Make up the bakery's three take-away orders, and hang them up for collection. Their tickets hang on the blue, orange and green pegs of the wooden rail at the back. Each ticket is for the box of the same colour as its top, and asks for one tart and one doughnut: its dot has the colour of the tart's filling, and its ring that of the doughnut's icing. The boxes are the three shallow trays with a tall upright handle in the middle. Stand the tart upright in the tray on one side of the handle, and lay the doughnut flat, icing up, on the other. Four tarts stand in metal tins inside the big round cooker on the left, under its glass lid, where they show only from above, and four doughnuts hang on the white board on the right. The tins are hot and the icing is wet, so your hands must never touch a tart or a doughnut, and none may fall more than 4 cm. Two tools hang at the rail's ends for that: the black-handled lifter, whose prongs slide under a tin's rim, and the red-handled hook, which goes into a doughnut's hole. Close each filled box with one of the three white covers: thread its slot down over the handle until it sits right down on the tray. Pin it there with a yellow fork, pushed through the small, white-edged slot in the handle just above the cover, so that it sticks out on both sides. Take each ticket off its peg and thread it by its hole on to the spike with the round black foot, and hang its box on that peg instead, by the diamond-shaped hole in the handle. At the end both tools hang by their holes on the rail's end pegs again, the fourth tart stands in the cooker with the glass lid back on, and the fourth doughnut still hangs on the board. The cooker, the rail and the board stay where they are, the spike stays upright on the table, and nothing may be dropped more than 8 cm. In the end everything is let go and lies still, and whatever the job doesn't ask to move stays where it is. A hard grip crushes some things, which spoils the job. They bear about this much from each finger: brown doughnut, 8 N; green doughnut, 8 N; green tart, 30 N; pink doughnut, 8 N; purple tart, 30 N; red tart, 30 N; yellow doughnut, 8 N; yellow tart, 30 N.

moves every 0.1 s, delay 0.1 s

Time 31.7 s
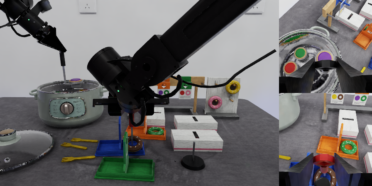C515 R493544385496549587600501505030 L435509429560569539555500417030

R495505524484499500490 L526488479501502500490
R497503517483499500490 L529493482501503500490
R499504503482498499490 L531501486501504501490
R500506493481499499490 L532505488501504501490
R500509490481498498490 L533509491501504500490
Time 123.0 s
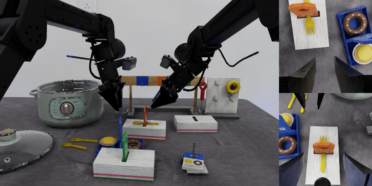C515 R507550411432573510514500599058 L481554406526597496479502402027

L468506487503505502500
L468508487502505503500
L468509487502505503500
L468509487502505503500
L467510488502505502500
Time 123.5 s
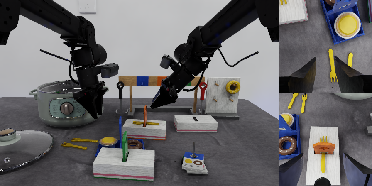C515 R507550411432573509514500599058 L465558400521598496473502404027

L467511488502505502500
L479506493501504501500
L483505495501504501500
L482506494501503501500
L479507493
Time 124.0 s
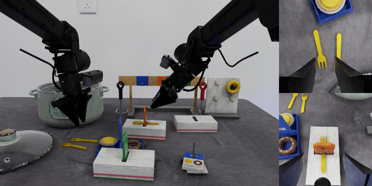C515 R507550411432573509514500599058 L453562396518598496469502405027

L487504496
L490503496
L490502496
L489502496
L491502497
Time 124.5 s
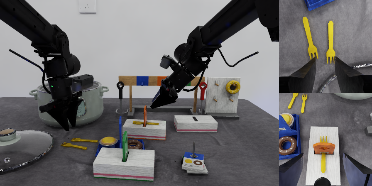C515 R507550411432573509514500599058 L447565394517598496468502405027

L492502496500501500500
L492502496
L492502496
L493501497
L496500498
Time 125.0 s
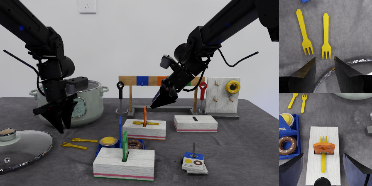C515 R507550411432573509514500599058 L443566393517598496468501405027

L498499499
hold
hold
hold
hold
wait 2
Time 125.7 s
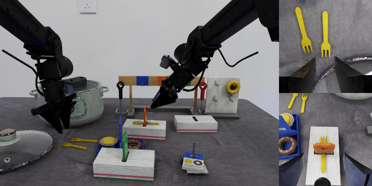C515 R507550411432573509514500599058 L443566393517598496468502405027

hold
hold
R495506502 L502509500499499501500
R489513504501501499500 L504518501
R484518504 L506525501
R483519504 L506527500
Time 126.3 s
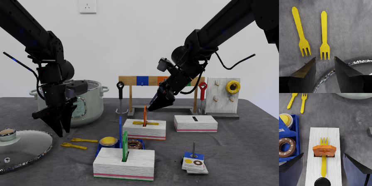C515 R504553411432573509514501599058 L443570392517598495467501406027

R488515504 L504520500
R492510503501500499500 L503514500
R498505503501500499460 L502507501500500500472
R500502503501500499460 L502503500499500500472
R501499503501500499460 L501501500500500500483
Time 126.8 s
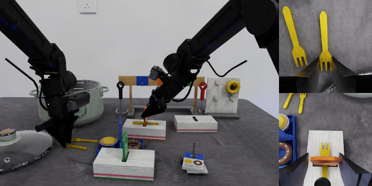C515 R500559411433573508514501599042 L444577392517598495467501405017

R501500502501500499461 L501501500500499500483
R501500502501500499461 L501501500499499500483
R501500502501501499461
R502490503501503499490 L501492498
R503481504501506499490 L501483497
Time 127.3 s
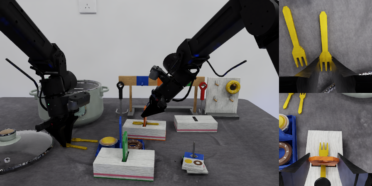C515 R500559411433574508514501599040 L444577391516598494468500405017

R505477506502513500490 L504474496499497500490
R504474508503518502490 L506470495500495501490
R505479508503521502490 L512472488500494501490
R506483507502522502490 L517475483500494501490
R507485507501523503490 L521481479500493500490
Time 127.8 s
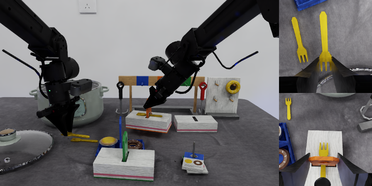C515 R503552413439575525536499593040 L448566389516599496472501404017

R508485508501523503490 L521487477499492501490
R509486509502523503490 L522492477500492501490
R509487509502523502490 L523496478501491500490
R509488509502523502490 L523500478502491500490
R510488509503523503490 L523503478502492500490
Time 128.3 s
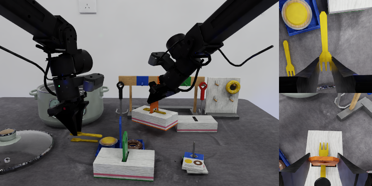C515 R509549415451575544566500575040 L458561377515599498482500402017

R511488509503523503490 L521507478501493500490
R511488510503523502490 L520509478501493499490
R511488510503524502490 L516509482501496499490
R512489510503524502490 L514508485500498499490
R513489510503524501490 L508504493
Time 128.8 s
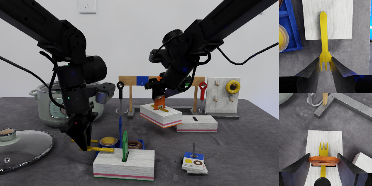C515 R514547417469575558588499548040 L466565365514599498488500401017

R513490511503524501490 L503500499
R512489513503524501490 L501499502
R512490514503524501490 L501499502
R512491515503523501490 L501499502
R511492517503523501490 L501498502
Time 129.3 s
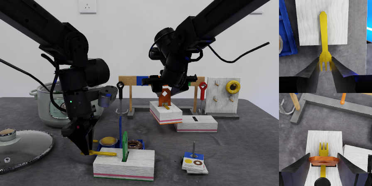C515 R520545420491575565599498516040 L467566364514599498489500401017

R507493523503518501490 L500499501
R504494525503512501490 L500499501
R503494522503507501490
R504493520503504501490
R504492518503503500490
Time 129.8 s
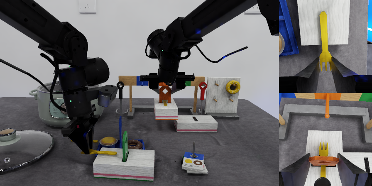C515 R522545428502575566600499497040 L467566364515599499489500401017

R503492516503502500490
R501493513
R501493512
R501494512
R502493512503500501490
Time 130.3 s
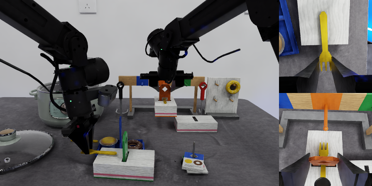C515 R522545433503575566600499496040 L467566364515599499489500401017

R502493512503500501490
R501493510503501500490
R501493507503501500490
R501494504
R501494504503501500490
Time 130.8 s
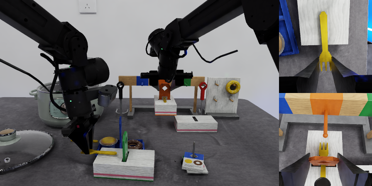C515 R522544436502575566600500497040 L467566364515599499489500401017

R501494504503501500490
R501494504503501500490
R501494504503501500490
R501495503
R501496502
R501497501
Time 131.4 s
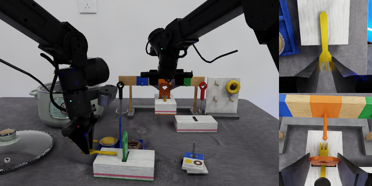C515 R522544436503574568600500496040 L467566364515599499489500401017

R500498500
hold
hold
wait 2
R500503509499499500490 L506502500501500500490
R500505517498499499490 L512504501502501500490
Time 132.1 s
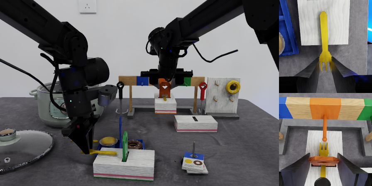C515 R522543437503573568600500496040 L468566364515599499489500401017

R501507523496499499490 L515504501
R501509523494499499490 L514502501
R500508520494499500490 L514501500
R500507517494499500490 L514501500
R500510509493499500490 L520501499
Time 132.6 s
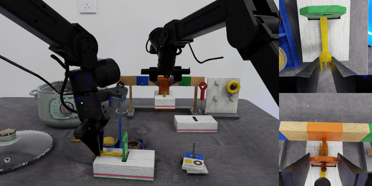C515 R523543449503575566600499496040 L475567363516599500488502401017

R500512503492500501490 L526501499
R500510499494500501490 L522501498
R499507498497500501490 L515501499
R499505499498500501515 L506501500
R499504500499500501515
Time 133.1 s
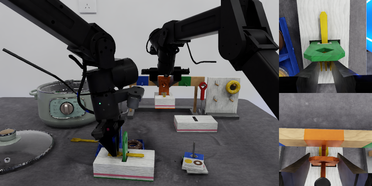C515 R523544451503578562600499496040 L484567362516599500488502401017

R499505499499500501514 L499502501500500501514
R500507497 L499502501500501501511
R500498491 L498501500500501501509
R498487486498499500500 L498500499
R496478483500494500500 L496490499500500501500
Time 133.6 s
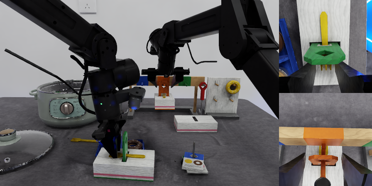C515 R523544450503578562600500495054 L484567362516599500488501401027

R493477482501489501500 L494480498499500501500
R499482481502483501500 L492472499499494498500
R506486480502479500500 L490470499498488496500
R513492481503477500500 L486475501499482493500
R514496482504476500500 L482482503500480492500
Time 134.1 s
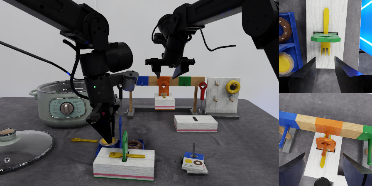C515 R524534441489577563599501516054 L481556363519598501498501400027

R513501483504475500528 L477489504500479492538
R512504483503475500528 L476493504501479492538
R514507484503475501516 L475495504501479492525
R514509483503475501500 L474496505502479492506
R515510483502475501500 L473498506503479493500
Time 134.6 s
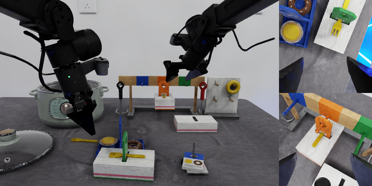C515 R532536432467575558587501549081 L469551365528595511532501405065

R514511483501474501500 L473499506503479493500
R514513483501474502500 L472499506504480493500
R514515483501474502500 L472499506504480493500
R515516485501475503500 L471500507505480493500
R515515487501475503500 L471501507506479494500
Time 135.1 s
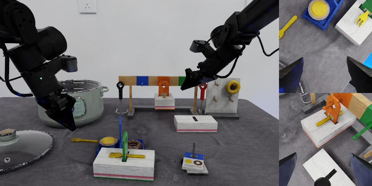C515 R541541427447572544564501576081 L454550368531591526562501421065

R515513489502475504500 L470501507506480494500
R514514489502475504500 L468501508506480495500
R515518489501475504500 L467502508507480495500
R516520490501475504500 L467502508508480496500
R518522492500475504500 L465501509508481496500
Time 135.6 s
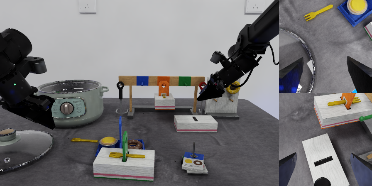C515 R550549424433570524534500594081 L438552371526586543585501447065

R519524493499476503500 L464501510508481497500
R516524496498479503500 L463502509508482497500
R514523500498482503500 L463502509508483498500
R506513497498489503500 L466501508507486499500
R500504492497495503500 L471501508506490500500
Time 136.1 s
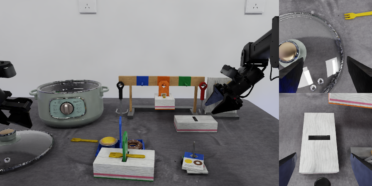C515 R559560426428569504504498600081 L420553374514580558597500476065

R497498493498498503500 L477501507505493500500
R497499495498499502500 L487500505504497500500
R497499495497500502500 L489500503503498501500
R497500495497500502500 L489500502502497501500
R497500496497500502500 L488501502502497501500
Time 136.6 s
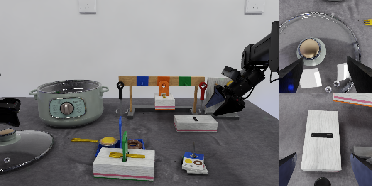C515 R559560425427569502501499600081 L411554376508578562599500487065

R497500497 L489501502502497501500
R498500499 L491501502
L492500503502499501500
L492500503502499501500
L492500502502498501500
